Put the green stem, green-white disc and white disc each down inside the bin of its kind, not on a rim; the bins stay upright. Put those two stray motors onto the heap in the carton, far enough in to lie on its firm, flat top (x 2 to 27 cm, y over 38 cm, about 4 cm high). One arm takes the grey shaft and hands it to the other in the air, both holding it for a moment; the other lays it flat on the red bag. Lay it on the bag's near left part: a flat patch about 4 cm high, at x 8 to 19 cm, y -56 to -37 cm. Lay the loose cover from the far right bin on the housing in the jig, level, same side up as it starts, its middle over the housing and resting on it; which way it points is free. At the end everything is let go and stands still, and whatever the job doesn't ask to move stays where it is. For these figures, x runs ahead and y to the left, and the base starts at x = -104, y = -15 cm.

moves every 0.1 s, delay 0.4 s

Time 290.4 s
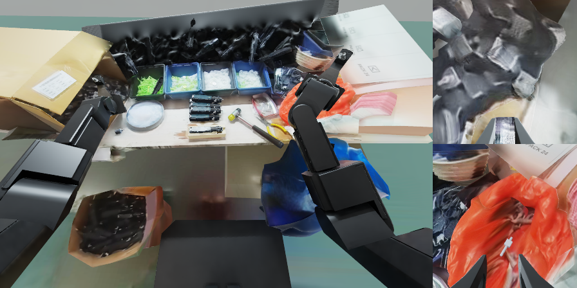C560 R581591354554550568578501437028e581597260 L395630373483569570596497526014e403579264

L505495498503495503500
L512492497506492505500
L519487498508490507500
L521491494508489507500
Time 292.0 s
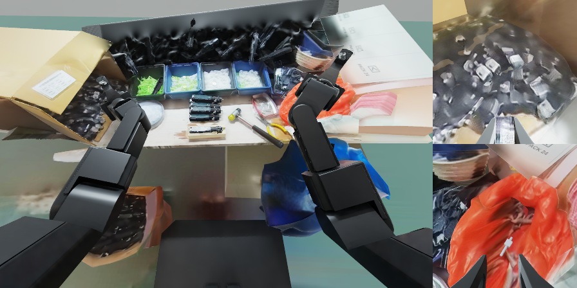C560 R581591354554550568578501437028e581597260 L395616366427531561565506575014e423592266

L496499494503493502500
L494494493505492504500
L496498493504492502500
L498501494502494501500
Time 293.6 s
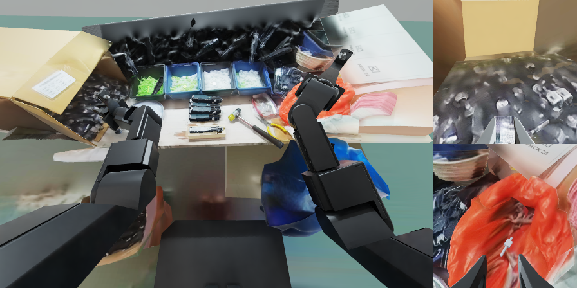C560 R581591354554550568578501437028e581597260 L388613353404502529529500596014e439593272

L480499504
L476499503
L472497501
L475498500
L481498500
L483499499
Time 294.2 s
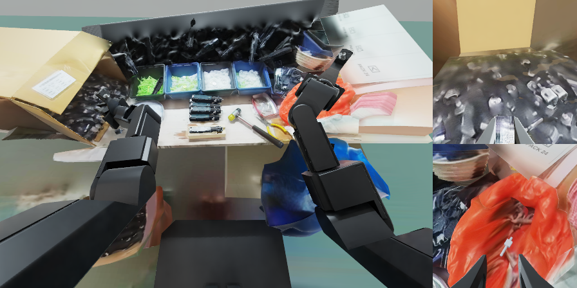C560 R581591354554550568578501437028e581597260 L386614355405504530530499595014e439592273

L485498498
L485497499
L485497499
L483497499
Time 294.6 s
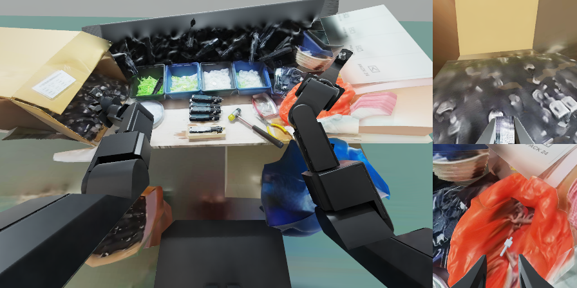C560 R581591354554550568578501437028e581597260 L380615357405504530530499595014e435589275

L484497498
L488497497
L491497497
L492497497
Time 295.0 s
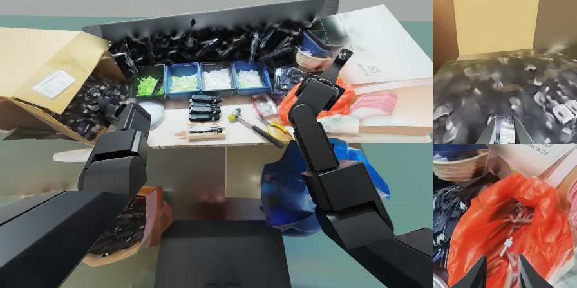C560 R581591354554550568578501437028e581597260 L378615357405504530530499595014e434588277

L492497497
L492497497
L493497498
L496498499
hold
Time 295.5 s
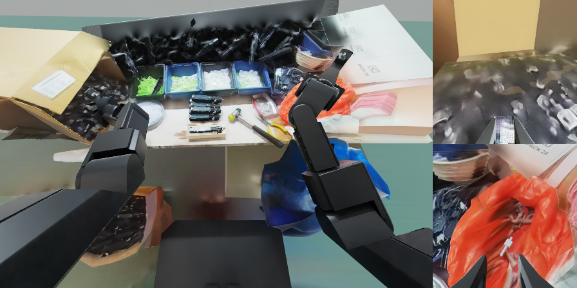C560 R581591354554550568578501437028e581597260 L376615357405504530530499595014e433588277

hold
hold
L500499500500500499514
L499499500500500499514
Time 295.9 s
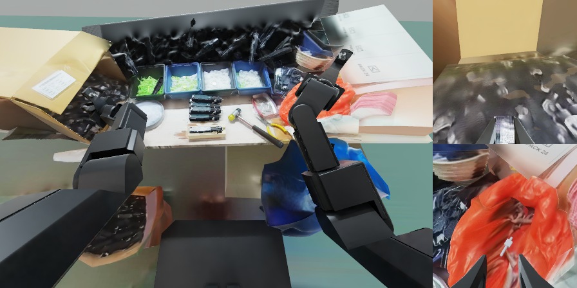C560 R581591354554550568578501437028e581597260 L374615357404503529529500596014e432587277

L500497500501500500510
L500497500
hold
hold
hold
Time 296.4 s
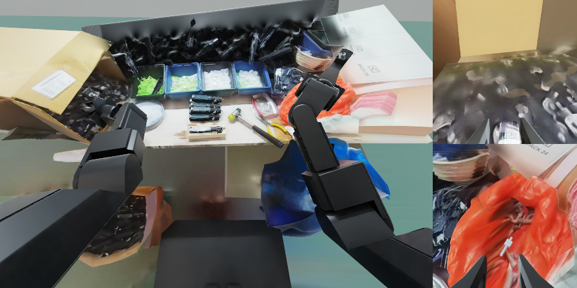C560 R581591354554550568578501437028e581597260 L374615357404504529529500596026e432587277

L503499499
L506499498
L513499497
L520499497
L533503494
L545506492498503500500
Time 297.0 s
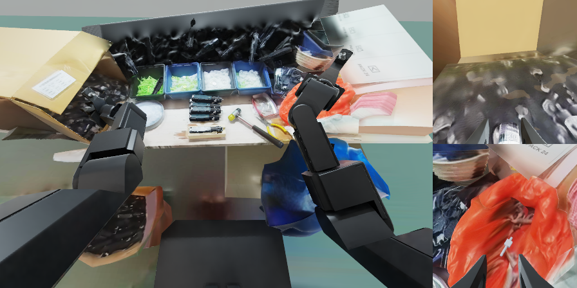C560 R581591354554550568578501437028e581597260 L374614357404504529529499596027e432588277

L546504493497507498500
L541500494496510496500
L526497493495513496500
L516498495495516495500
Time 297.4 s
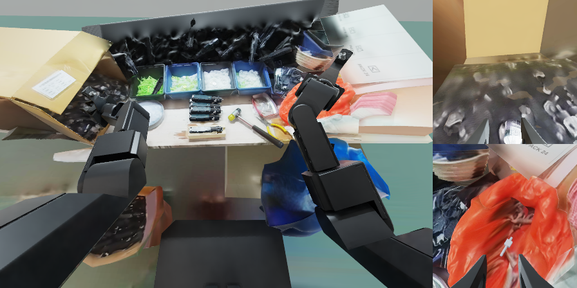C560 R581591354554550568578501437028e581597260 L379613354404504526526498596027e434590274

L504495492495515496506
L503496491494515496506
L510497493494516495507
L512499492494515495500
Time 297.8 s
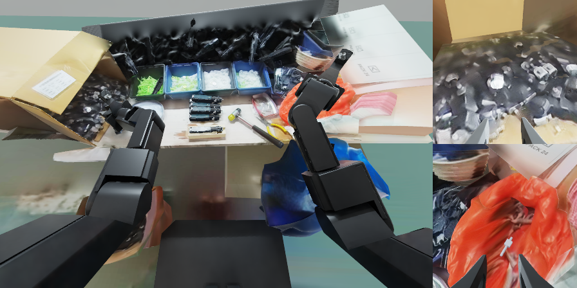C560 R581591354554550568578501437028e581597260 L393616353410518539540503592027e435595265

L510500491494515495505e477499473
L510501490494515495500
L509503488494514494506
L509503488493515493505
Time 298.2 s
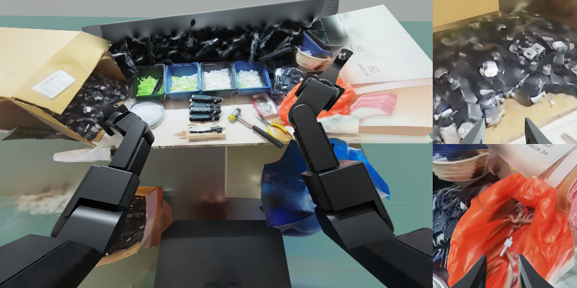C560 R581591354554550568578501437028e581597260 L395617350422532553558506581034e422596255

L509504488493514493506
L510504489493514494500
L510507489492514493505
L508507489493513493500
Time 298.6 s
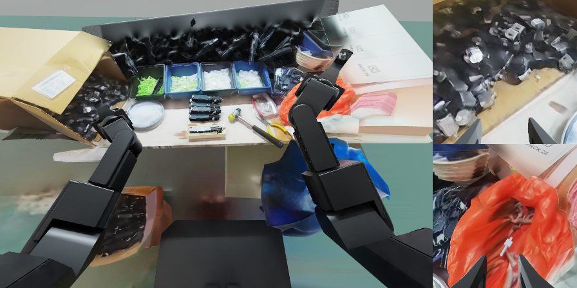C560 R581591354554550568578501437028e581597260 L398619347438545564574506567039e413595246

L504504491496508497500
L501505492497505498500
L503507494497506497500
L499509493496505498500
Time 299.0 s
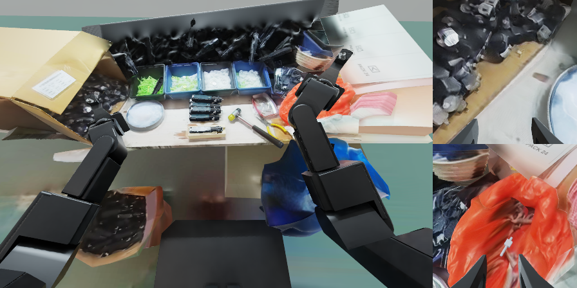C560 R581591354554550568578501437028e581597260 L402621344458559569587503550045e404591240

L498510493496504497500
L500510494496505497500
L497509493496503499500
L495507493
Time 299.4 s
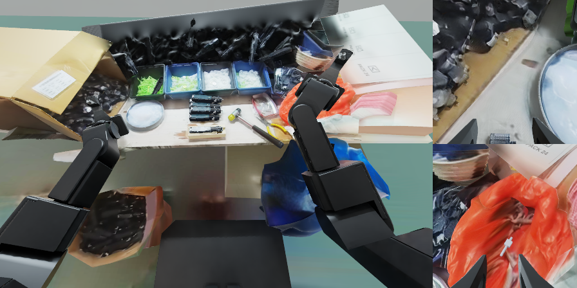C560 R581591354554550568578501437028e581597260 L404623343468563571591501541046e400589237

L498506494
L499506494
L499506494
L499505496
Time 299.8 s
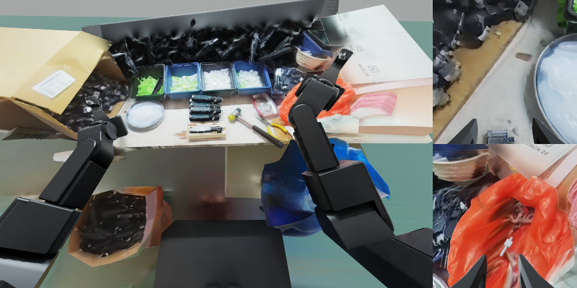C560 R581591354554550568578501437028e581597260 L404624343474566571594499535046e398587236

L499502498
hold
hold
hold
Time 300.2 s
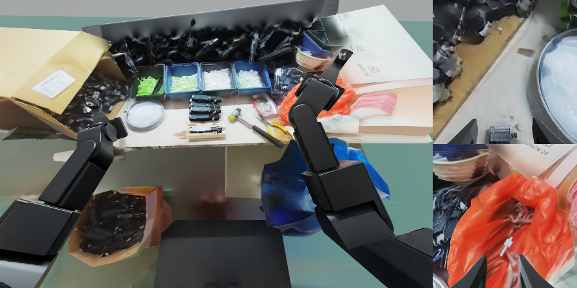C560 R581591354554550568578501437028e581597260 L404625342474567570594500535046e398587235

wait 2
L499503499
L499506499
L499508499500499500500
L501509499
L501509499
L503510499
L505508499
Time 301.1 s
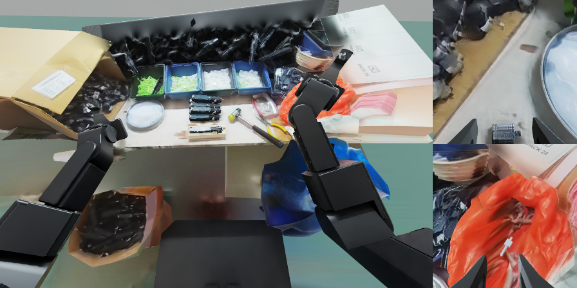C560 R581591354554550568578501437028e581597260 L403627341474567570594500535046e398587235

L506504499
L506502500500500499495
L506501501501500500495
L506501501500500500492
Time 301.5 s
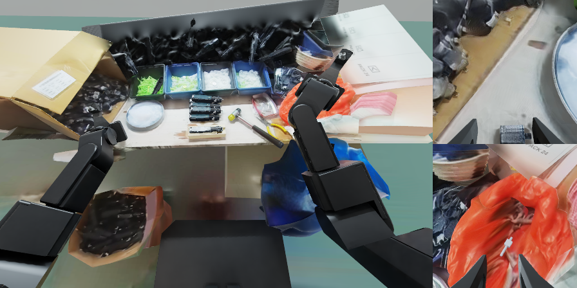C560 R581591354554550568578501437028e581597260 L402629341473567569593501536046e398587235

L506502500500500499492
L504500501500500499492
L502499500500500500492
L501498501501500501492
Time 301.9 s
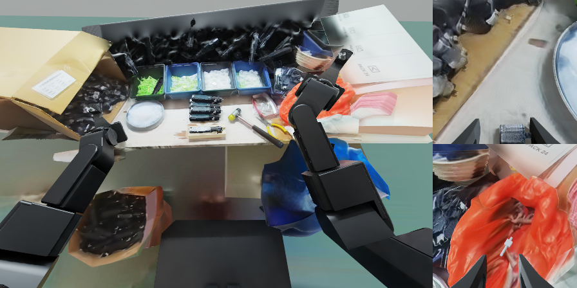C560 R581591354554550568578501437028e581597260 L403630341473567570593500536039e399588235

L501499500500500500492
L501499500500500500492
L500498501500500500492
L501499500500500500492
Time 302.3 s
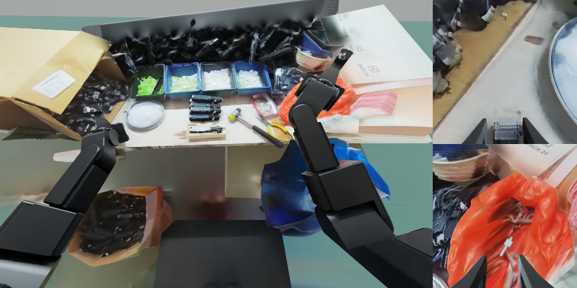C560 R581591354554550568578501437028e581597260 L403630341473567569593500536028e399588235

L500499501500500500495
L500498501500500500495
L500490502502497502506
L499482503504494504500
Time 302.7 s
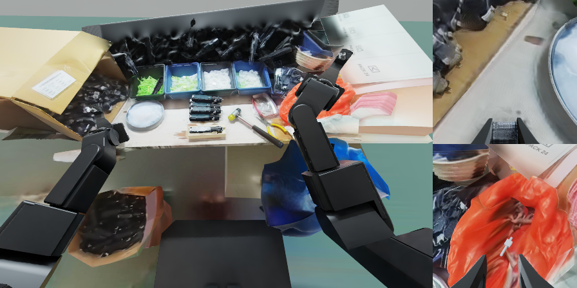C560 R581591354554550568578501437028e581597260 L403630341473567569593500536019e400588235

L501478506507491505500
L502477508509489507500
L503481509509488507500
L500481512510488507500
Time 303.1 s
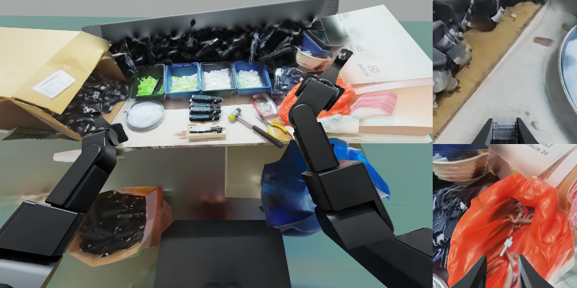C560 R581591354554550568578501437028e581597260 L401630340468566568591503541019e401589235

L496484512509488508500
L492490508507486508500
L493492508507486508500
L493492508508486508500
